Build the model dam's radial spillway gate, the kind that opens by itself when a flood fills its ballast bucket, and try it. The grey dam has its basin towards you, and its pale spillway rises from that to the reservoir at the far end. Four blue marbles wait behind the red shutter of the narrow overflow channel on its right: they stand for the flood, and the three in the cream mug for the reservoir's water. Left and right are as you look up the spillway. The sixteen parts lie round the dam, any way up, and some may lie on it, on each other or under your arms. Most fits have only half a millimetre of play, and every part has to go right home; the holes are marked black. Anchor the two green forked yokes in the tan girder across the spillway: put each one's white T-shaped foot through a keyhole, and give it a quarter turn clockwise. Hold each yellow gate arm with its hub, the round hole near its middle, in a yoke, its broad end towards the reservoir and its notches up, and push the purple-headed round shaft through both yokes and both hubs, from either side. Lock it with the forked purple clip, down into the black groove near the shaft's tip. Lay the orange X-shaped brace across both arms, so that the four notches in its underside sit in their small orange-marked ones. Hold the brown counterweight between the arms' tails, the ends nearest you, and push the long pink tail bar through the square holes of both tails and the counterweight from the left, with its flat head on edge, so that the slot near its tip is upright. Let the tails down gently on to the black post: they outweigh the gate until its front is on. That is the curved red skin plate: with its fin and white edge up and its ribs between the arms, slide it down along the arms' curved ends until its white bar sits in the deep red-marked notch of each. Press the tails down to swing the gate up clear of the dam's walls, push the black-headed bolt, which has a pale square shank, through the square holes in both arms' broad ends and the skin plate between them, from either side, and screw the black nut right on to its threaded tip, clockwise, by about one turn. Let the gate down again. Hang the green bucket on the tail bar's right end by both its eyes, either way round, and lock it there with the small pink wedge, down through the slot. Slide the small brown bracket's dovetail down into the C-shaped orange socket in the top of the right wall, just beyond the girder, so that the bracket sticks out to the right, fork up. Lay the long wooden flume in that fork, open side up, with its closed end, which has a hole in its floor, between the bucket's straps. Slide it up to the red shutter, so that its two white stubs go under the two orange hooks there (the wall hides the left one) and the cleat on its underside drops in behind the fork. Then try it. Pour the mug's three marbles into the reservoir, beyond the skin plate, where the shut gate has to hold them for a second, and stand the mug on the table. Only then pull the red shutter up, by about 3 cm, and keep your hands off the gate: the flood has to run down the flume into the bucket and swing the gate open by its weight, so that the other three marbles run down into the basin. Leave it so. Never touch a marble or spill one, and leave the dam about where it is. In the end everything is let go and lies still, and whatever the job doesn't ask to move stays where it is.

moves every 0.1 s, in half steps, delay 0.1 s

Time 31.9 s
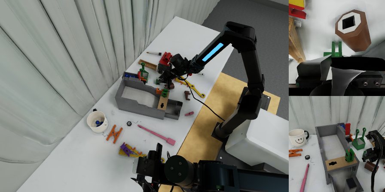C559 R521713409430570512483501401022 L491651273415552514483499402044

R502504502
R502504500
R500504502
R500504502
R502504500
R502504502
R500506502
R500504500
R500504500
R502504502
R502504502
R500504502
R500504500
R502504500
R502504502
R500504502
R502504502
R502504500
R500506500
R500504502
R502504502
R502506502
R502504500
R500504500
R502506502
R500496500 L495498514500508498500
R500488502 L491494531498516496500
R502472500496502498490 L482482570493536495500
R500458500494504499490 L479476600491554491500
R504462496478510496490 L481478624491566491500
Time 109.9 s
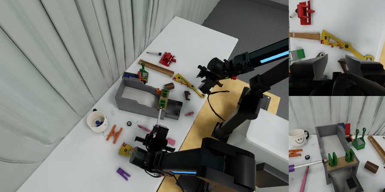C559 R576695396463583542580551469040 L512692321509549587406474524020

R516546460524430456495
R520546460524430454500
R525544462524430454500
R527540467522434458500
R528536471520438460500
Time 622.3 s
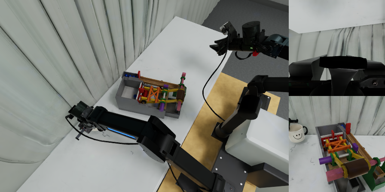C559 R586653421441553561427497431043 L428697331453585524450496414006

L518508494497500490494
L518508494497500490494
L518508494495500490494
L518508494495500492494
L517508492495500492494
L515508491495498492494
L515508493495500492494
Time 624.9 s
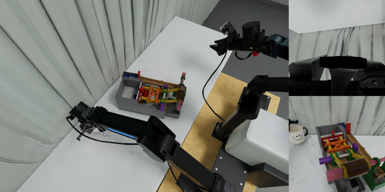C559 R586653421441553561427497431043 L430698331455586523450497414006

L510502495497500494494
L506500497498500496494
L508500497
L510502495
L514506495497500492494
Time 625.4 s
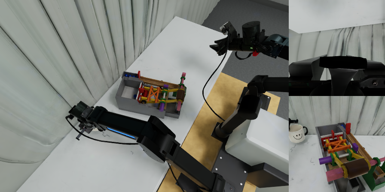C559 R586653421441553561427497431043 L429697331454585524450497414006

L514506495497500492494
L514506495495500492494
L516506495495500492494
L515508493495500492494
L515508493495500492494
L515508493495500492494
L515508493495500492494
L515508493495500492494
L513506493497500494494
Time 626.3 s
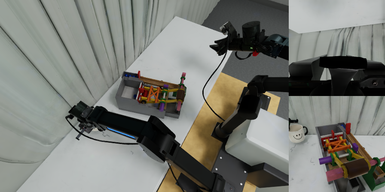C559 R586653421441553561427497431043 L429697331454585524450497414006

L508504495
L504500498
L502496500
L502498500
L502496500
L502496500
L502498500
L504496500
L502496500
L502496500
L502496500
L502496500
L502496500
L502502500
L500508500
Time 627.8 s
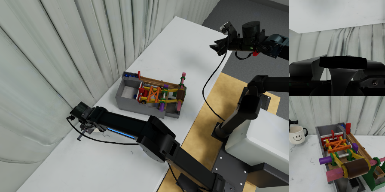C559 R586653421441553561427497431043 L430699330456587523450497414006

L500508500
L502512500
L504520500
L504524500500498498494
L502522500
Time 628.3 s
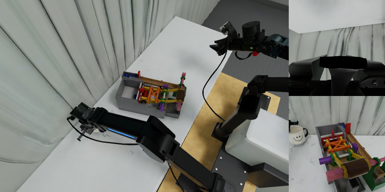C559 R586653421441553561427497431043 L430700330455586523450497414006

L500520498
L502520498
L502516498
L502516498
L502516498
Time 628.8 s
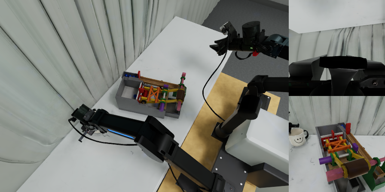C559 R586653421441553561427497431043 L430703330455586523450497413006

L502518500
L504520498
L504522496
L506524495
L508524495
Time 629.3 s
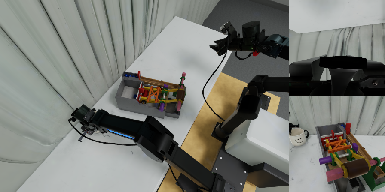C559 R586653421441553561427497431043 L429704331454585524450497413006

L509524493
L509524493
L509524493
L500500500500500500494
hold
L502504498
L502504498
R484492503498496498500 L502504498500500498514
R468482505495492494500 L502504498500500498514
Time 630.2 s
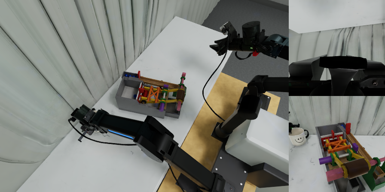C559 R586653421441553561427497431043 L429704331453585525450498413006

R430466508491484491500 L504506498498500498510
R402458509487478487500 L508510495
R376466505487476485500 L509508493
R365480500486476483500 L509508493
R361498491486476481500 L517494488
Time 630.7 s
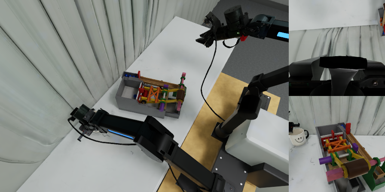C559 R566645423438562548438497422043 L428703332452584526450498414019

R362510484488478481500 L525482486
R365528472488478481500 L534458475498498496500
R368538466490478481500 L539446464
R375552455490480481500 L541426448500494500500
R381560449492480481500 L542414432500490504500
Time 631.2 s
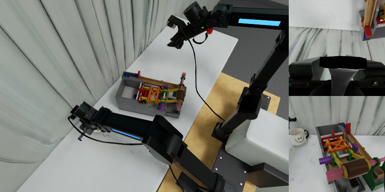C559 R531648418439574528456497410043 L432693330451583527450498414019

R390572440494480480500 L545406418503488506506
R397580433494482480500 L550404415503486508506
R413582430494482480500 L560412410503486508507
R425582431496484482500 L568420409503486510500
R451564448497490486500 L580430406503484510505
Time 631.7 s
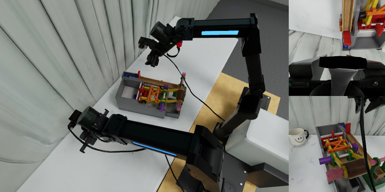C559 R501665401447584513473498404043 L444665311440576526458498409027

R471548465499494488500 L588436406505484512500
R489524487499498494500 L598450407505484512506
R500516496 L604462406503484512505
R502512500 L610480410503482514507
R502510500 L617494413505482514505
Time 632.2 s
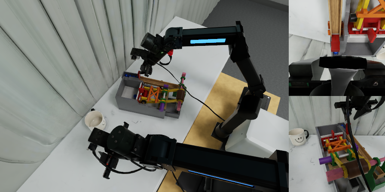C559 R496672395451586510478499402043 L466648289427564522470498405036

R500508500 L609514422503482514506
R500508500 L602528430503484514500
R500508500 L574532449503486510500
R500508500 L547528468503490506500
R500508500 L523520484
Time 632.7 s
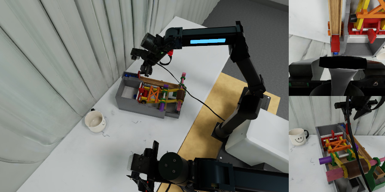C559 R496672395451586510478499402043 L488649274416552515482499402043

R500506500 L511514491
R500506500 L506512495
R502508500 L508514495
R502508500 L506512495
R500508500 L506514495
R500506500 L506514495497498494500
R500506500 L506512495
R500506500 L508512495
R500506500 L508512495
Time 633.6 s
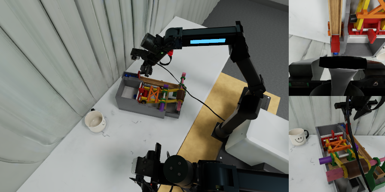C559 R496673395451586510478499402043 L490650273415551514483499401043

R502506500 L506512495
R502504500 L506512495
L506512495
R502504500 L506510495
R502504500 L506510495
L506510495
R502504500 L506510495
L506510495
L506508495
L504506498
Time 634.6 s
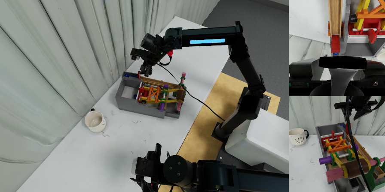C559 R496673395451586510478499402043 L490651272416552513484499401043

L502504498
L502504498
L502504500
hold
L502504498
R496508500 L502504498
R490514501 L502504498
R484522503 L502504498
R480518504 L502504500
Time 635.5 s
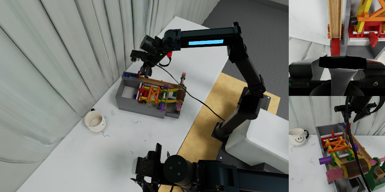C559 R496675395452587510478499403043 L490651272416552513484498401043

R480514504 L502504500
R484504503 L502504500
R486502505 L502504498
R486502505 L502504498
R486506505 L502504500
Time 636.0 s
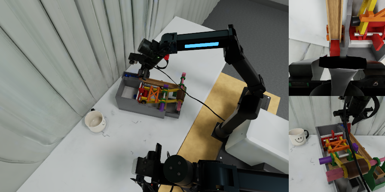C559 R493680395453587510478499403043 L490651272416552513484498401043

R488508503 L502504500
R488504503 L502504500
R488502503 L502504498
R490498503
R492496503
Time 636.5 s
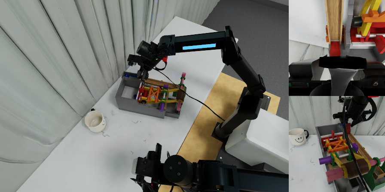C559 R492683396453588510478499403043 L490651272416552513484498401043

R492494503500500502460
R494494503500500502460
R496494498498500502473
R494494497498498502476
R496494496498498502476
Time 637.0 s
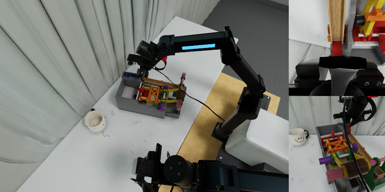C559 R491683397453588512477500403025 L491651272416553513484498401043

R496494496498498504476
R494494497
R494494497
R494494497
R494494497
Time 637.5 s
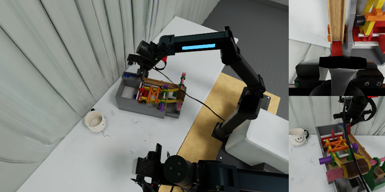C559 R491683397453587512477500403025 L491652272416553513484498401043

R496494496
R496494496
R493494495
R494494497
R496494496
R496494496
R494494497
R494494497
R496494496
R496494496
R494494497
R494494497
R496494496
R496494496
R494494497
R494494497
R495494494
R496494496
R494494497
R494494497
R496494496
R496494496
R494494497
R494488497
R493482495
R495478494
R496478496
R496480496
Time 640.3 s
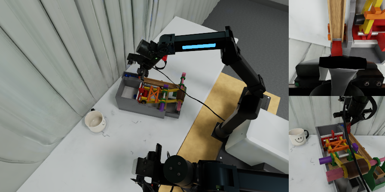C559 R491682397453587512477500403025 L491652272416553513484498401043

R496478496
R496476496
R496478496
R496478496
R496478496
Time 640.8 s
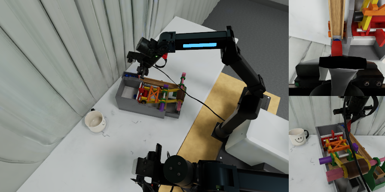C559 R491679397453587512477500403025 L491652272416553513484498401043

R496480496
R496480496
R496478496
R496484496
R496490496
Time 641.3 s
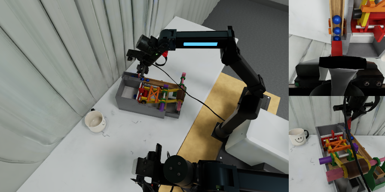C559 R491676397453587512477500403025 L491652272416553513484498401043

R496490496
R496490496
R494490497
R496490496
R496490496
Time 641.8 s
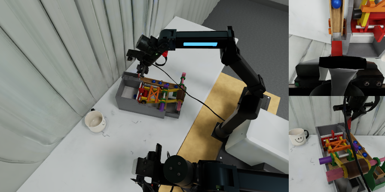C559 R491676397453587512477500403025 L491652272416553513484498401043

R494490497
R494488497
R496490496
R496490496
R494488497
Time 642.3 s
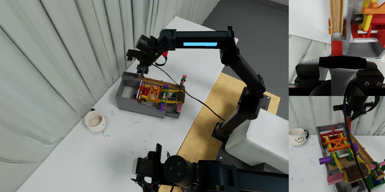C559 R491676397453588512477500403025 L491652272416553513484498401043

R494490497
R496490496
R494490497
R494490497
R496488496
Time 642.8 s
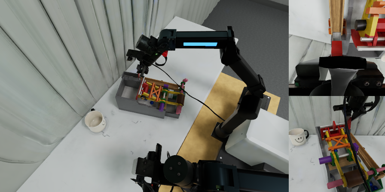C559 R491676397453588511477500403025 L491652272416553513484498401043

R496488496
R494490497
R494490497
R496490496
R496488496
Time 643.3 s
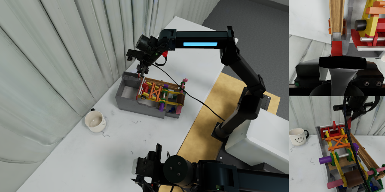C559 R491676397453588511477500403025 L491652272416553513484498401043

R494490497
R494490497
R496490496
R496490496
R494490497
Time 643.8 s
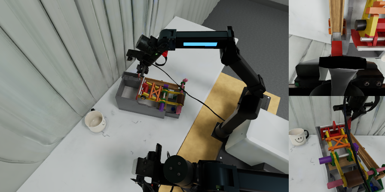C559 R491676397453588511477500403025 L491652272416553513484498401043

R494490497
R496488496
R496490496
R494490497
R494490497
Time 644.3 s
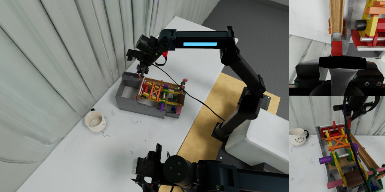C559 R491676397453588511477500403025 L491652272416553513484498401043

R496490496
R496490496
R494488497
R494488497
R496490496
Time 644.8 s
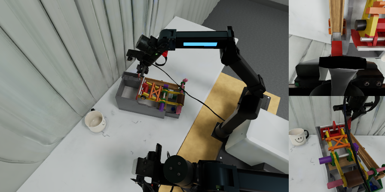C559 R491676397453588511477500403025 L491652272416553513484498401043

R496490496
R494490497
R494490497
R496490496
R496490496
R494488497
R494490497
R496490496
R496488496
R494488497
R494490497
R496490496
R496490496
R494490497
R494490497
R496490496
R496490496
R494490497
R494488497
R496488496
R496490496
R494490497
R493488495
R496490496
R496490496
R494490497
R494490497
R493490495
R496488496
R496488496
R494490497
R494490497
R496490496
R496490496
R494490497
R494490497
R496488496
R496488496
R494490497
R494490497
R496490496
R496490496498498502514
R494490497498498502510
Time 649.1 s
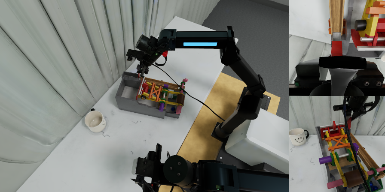C559 R491676397453588511477500403026 L491652272416553513484498401043

R496490496498498504507
R498496496
R496494496
R494486499
R494486499
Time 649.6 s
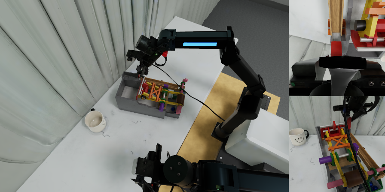C559 R491676397453588511477500403035 L491652272416553513484498401043

R494486499
R496486498
R498486496
R506472495
R514458495
R531436507498502504500
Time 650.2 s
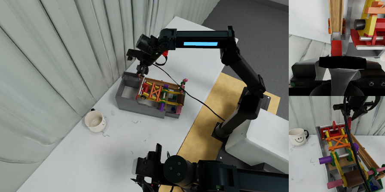C559 R492674397453587511477500403035 L491652272416553513484498401043

R546424520499506506500
R566416546501512512500
R578414567503516516500
R589416574504520520500
R597420571506520522500
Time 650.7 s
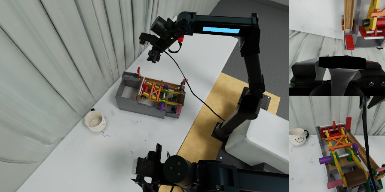C559 R505659404450585515470499405035 L491652272416553513484498401043

R608430560506520522500
R613436554508520521500
R620448543508520521505
R626456535510520523505
R631472524512520523505
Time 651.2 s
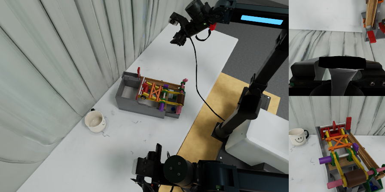C559 R538645420443576531451498413038 L491652272416553513484498401043

R632482518514520523500
R631500506516520523500
R629510500516522523500
R616524493518520520500
R604532491518520518500
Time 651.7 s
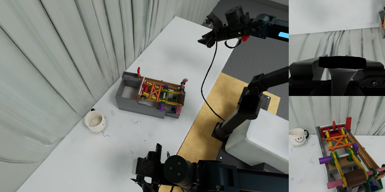C559 R569647422441565548436497424042 L491652272416553513484498401043

R568524492515512515500
R540512496513508511500
R514496499509502507500
R502488500507500505500
R498486500507498505500
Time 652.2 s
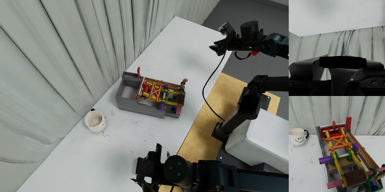C559 R586655421442556559427497432042 L491652272416553513484498401043

R498486500506498503500
R496486500504498504500
R496486500
R498486500504498504500
R498486500504498504500
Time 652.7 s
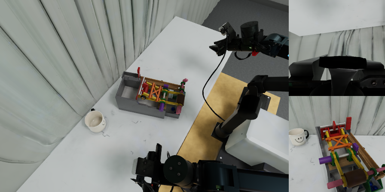C559 R586655421442556560427497432042 L491652272416553513484498401043

R496484500504498504500
R496484500504498504500
R496486500504498504500
R496484500506498503500
R498484500506498503500
R498484500504498504500
R498484500504498504500
R498486500504498504500
R496486500504498504500
R496484500504498504500
R496484500504498504500
R498484500506498503500
R498484500506498503500
R496484500504498504500
R496486500504498504500
R498486500504498504500
R498484500506498503500
R496484498506498503500
R496484500504498504500
